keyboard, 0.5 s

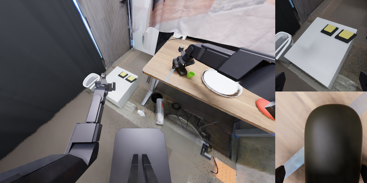R 332 439 485, -6 98 21, 97 1 24, 99. L -254 523 384, -11 54 83, 99 16 2, 99. Base. Camera 471, 0 87 50, 100 0 0

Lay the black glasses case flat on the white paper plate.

R> d6 f6 s2 e1 L> x1
